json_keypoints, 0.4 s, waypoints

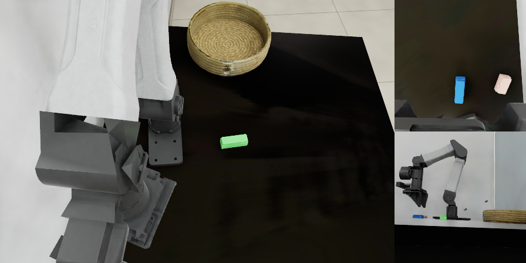R -21 -161 71, -1 1 -100, -90 43 1, 47. Camera 46 -299 540, 4 45 -89, 100 -8 0
{"arm": {"points": [-20.6, -161.9, 190.6, 8.7, -175.0, 70.3, -51.5, -146.6, 70.9]}}

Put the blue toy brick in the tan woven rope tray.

{"arm": {"points": [-27.3, -176.1, 160.6, 2.3, -190.1, 40.4, -56.5, -158.5, 40.8]}}
